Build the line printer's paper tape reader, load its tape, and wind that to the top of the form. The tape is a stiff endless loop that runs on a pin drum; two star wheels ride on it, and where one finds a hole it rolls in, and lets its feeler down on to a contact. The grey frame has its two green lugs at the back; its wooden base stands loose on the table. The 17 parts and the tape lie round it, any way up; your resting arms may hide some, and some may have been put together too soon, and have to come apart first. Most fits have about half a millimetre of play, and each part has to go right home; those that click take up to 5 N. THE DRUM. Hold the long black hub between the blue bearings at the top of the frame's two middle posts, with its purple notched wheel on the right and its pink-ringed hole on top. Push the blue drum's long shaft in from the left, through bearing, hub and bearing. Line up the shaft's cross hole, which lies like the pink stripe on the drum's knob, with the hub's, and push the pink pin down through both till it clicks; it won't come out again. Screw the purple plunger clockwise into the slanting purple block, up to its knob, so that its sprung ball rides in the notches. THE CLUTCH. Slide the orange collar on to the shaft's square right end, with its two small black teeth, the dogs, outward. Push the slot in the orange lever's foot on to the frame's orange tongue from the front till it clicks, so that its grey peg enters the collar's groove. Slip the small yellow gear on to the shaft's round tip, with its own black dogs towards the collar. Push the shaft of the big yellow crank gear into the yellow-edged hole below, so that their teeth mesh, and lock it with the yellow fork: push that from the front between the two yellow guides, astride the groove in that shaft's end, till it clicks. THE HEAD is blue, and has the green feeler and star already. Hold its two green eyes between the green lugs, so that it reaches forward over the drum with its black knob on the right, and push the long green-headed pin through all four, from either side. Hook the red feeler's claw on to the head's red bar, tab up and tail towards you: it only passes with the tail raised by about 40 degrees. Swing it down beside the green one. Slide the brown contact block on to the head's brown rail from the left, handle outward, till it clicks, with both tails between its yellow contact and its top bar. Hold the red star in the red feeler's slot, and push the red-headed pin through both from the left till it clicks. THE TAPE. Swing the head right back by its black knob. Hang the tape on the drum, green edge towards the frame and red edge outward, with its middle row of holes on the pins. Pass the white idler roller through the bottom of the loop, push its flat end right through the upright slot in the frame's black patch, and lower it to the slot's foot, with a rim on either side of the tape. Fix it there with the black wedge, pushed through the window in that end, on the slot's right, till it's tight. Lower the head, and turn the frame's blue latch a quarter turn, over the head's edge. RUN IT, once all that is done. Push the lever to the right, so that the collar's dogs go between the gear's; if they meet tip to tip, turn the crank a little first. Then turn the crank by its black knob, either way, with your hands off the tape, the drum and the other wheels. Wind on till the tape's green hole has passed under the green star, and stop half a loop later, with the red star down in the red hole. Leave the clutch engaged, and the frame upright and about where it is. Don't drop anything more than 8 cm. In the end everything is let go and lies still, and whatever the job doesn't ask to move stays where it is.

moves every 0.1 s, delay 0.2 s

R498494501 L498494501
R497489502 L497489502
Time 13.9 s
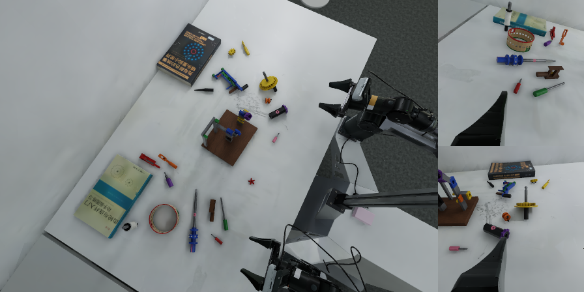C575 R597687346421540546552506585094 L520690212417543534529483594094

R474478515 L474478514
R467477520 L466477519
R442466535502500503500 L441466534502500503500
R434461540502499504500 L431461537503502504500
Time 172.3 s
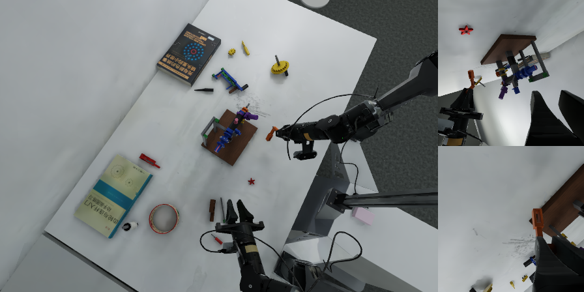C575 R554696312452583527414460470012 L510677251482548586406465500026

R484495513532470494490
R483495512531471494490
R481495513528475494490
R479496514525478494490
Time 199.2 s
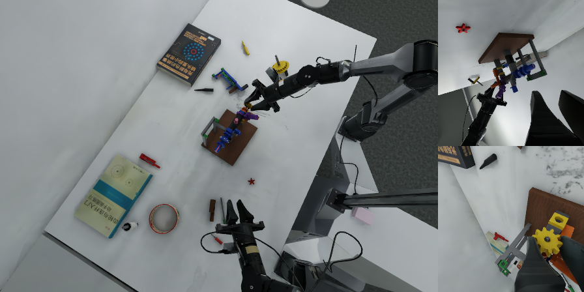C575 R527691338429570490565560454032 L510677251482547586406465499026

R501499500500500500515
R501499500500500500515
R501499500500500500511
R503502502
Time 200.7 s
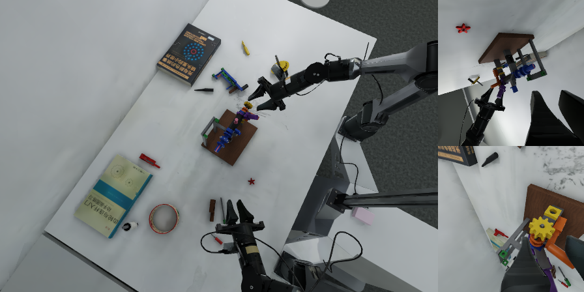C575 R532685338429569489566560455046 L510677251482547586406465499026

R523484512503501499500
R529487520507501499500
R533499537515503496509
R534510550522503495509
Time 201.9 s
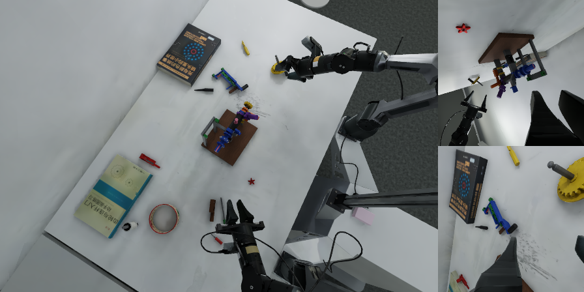C575 R565691377444574537580559503077 L510677251482547586406465499026

R530509537533485486500
R522509524529481488508
R519510516527478487508
R516514506527473487507
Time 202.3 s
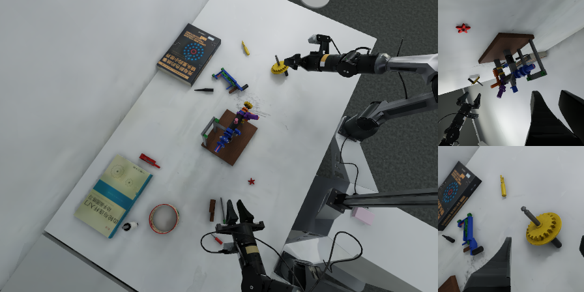C575 R575694388448567553586541532086 L510677251482547586406465499026

R512516497527469487500
R502518489523468490500
R494520484520468492500
R483521492514476496500
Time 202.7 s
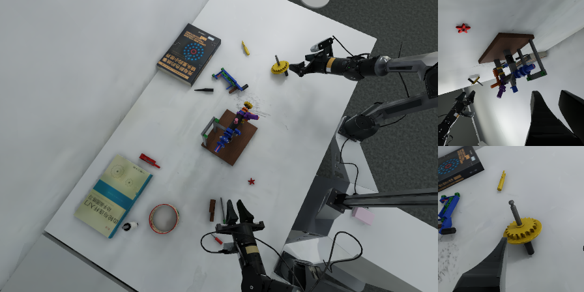C575 R580701387440560553572512568092 L510677251482547586406465499026

R476521501509484499500
R477518508505493500500
R481512512504498501500
R487505510503500502500
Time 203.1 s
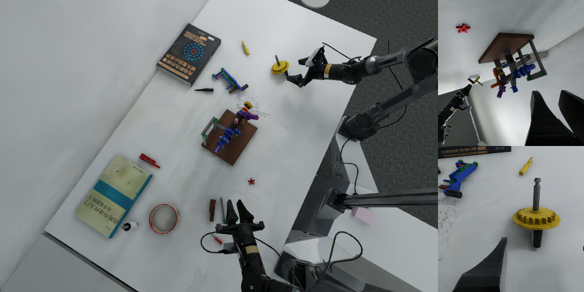C575 R575709386434560546558502581092 L510677251482547586406465499026

R492500507502501503500
R495497504501501503500
R496497504
R496497503
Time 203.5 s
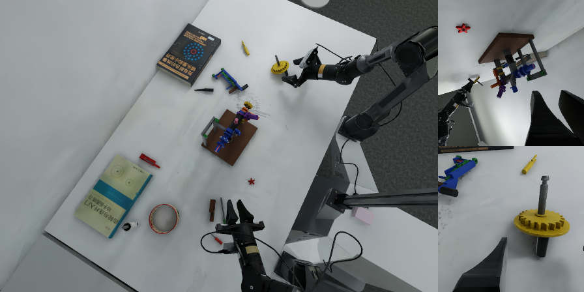C575 R574710387434559547558501581092 L510677251482547586406465499026

R496497503
R497498503
R498498502
hold
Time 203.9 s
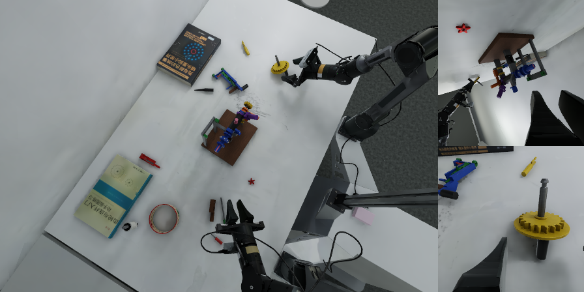C575 R573709388433558547559502581092 L510677251482547586406465499026

hold
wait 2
R495503503
R491507507501501500500
R488509510
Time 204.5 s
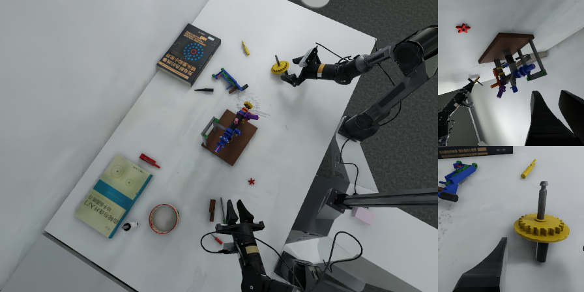C575 R572710389433557547559502581092 L510677251482547586406465499026

R488509510
R491506508
R493506506
R494505505
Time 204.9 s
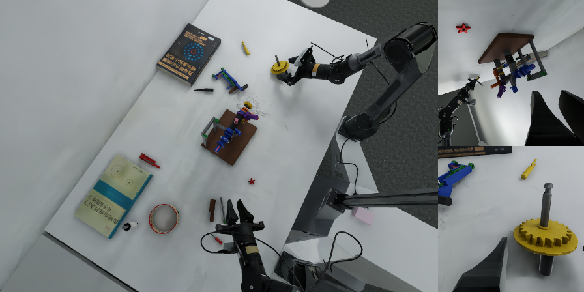C575 R568712391433557548560502580092 L510677251482547586406465499026

R494505504
R494505504
R496504503
R496504503
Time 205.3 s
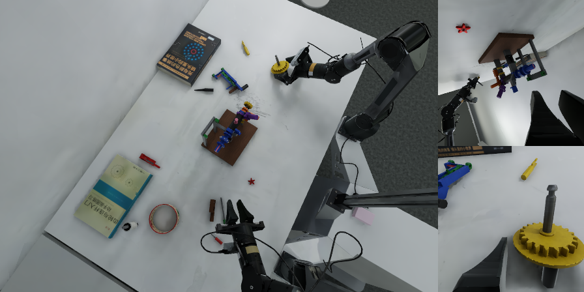C575 R566714393434557548560502580092 L510677251482547586406465499026

R496504503
R497503502
R498501501
R499500500501500499475
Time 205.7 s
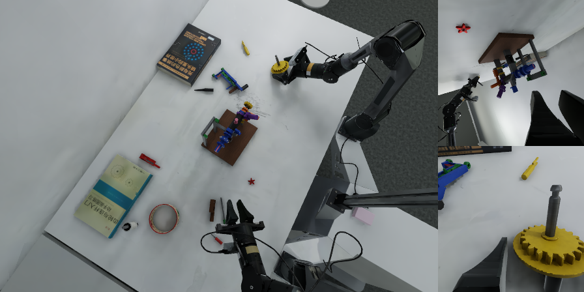C575 R565715394434557548560502580092 L510677251482547586406465499026

R500500500501500499475
R500501500500500499486
R501501500500500500489
R501501500500500500489
